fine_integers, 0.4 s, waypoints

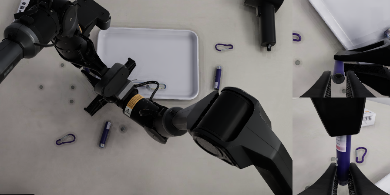R 337 138 49, 60 78 -20, 79 -61 -1, 12. L 342 144 111, 10 -8 -99, -63 -78 0, 15. Camera -6 11 856, 33 -1 -94, 1 -100 1
33705,13791,4902,-18609,-9079,-15223,1167,34229,14435,11119,29108,-10331,1842,1496

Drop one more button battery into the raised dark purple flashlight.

33702,13795,4897,-18584,-9064,-15241,662,32295,21928,8319,28726,-11306,1835,1472
